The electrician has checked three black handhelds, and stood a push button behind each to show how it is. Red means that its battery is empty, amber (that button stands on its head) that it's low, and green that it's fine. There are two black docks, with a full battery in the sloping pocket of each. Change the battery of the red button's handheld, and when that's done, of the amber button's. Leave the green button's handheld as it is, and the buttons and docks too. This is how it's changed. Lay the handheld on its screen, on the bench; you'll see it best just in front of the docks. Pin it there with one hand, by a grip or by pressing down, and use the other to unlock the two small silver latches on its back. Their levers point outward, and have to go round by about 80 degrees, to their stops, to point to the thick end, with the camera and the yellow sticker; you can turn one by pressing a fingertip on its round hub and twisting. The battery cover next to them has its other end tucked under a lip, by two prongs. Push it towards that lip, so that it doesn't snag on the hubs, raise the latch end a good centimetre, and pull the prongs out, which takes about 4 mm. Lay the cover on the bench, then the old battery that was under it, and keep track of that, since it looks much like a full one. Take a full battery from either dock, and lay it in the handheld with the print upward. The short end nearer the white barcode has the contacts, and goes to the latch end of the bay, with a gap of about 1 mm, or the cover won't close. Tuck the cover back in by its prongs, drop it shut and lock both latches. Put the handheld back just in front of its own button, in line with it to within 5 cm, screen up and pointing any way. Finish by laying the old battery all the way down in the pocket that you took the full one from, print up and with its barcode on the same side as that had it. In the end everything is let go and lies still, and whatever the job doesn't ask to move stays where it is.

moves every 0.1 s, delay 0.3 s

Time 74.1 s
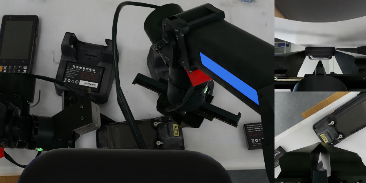C560 R517697350500600499412501548000 L489707347589545509491500600068

hold
hold
hold
R489502491
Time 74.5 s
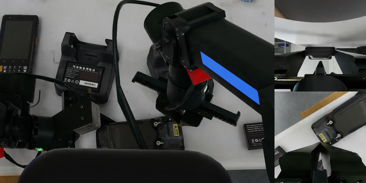C560 R517697350499600500412500548000 L489707347589545509491500600068

R478505482
R474508481
R476510487
R489510495
R498512497
R502514498
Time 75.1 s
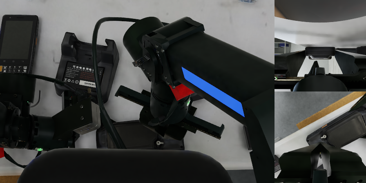C560 R508698345499600500411499546000 L489707347589545509491500600068

R502514498
R502514499
R502514499
R502510498
